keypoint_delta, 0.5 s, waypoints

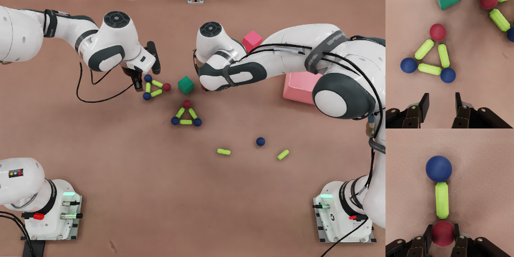R 51 1012 590, 0 100 0, 50 0 -87, 35. L -217 924 544, 0 100 0, 27 0 -96, 42. Camera 1032, 0 93 36, 100 0 0

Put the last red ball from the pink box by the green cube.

R500500500488501520511501480 L500500500498500504501500496
